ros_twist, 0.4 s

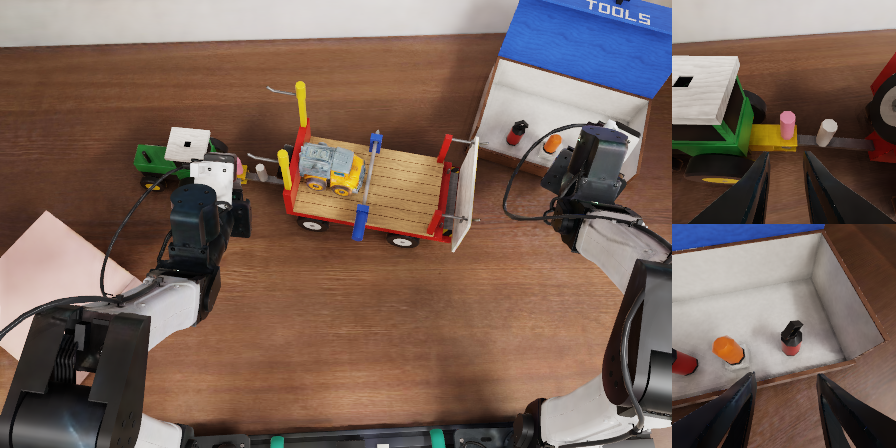R 417 -391 91, 63 -43 -65, -57 -82 -1, 45. L 408 181 91, 86 -11 -50, -12 -99 0, 26. Camera 23 28 898, 36 -2 -93, -4 -100 0

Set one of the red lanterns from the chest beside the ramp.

right_twist: {linear: {x: 0.052, y: -0.043, z: -0.060}, angular: {x: 0.01, y: 0.02, z: -0.09}}
right_gripper: {position: 0.046}
left_twist: {linear: {x: 0.000, y: 0.000, z: 0.000}, angular: {x: 0.00, y: 0.00, z: 0.00}}
left_gripper: {position: 0.026}
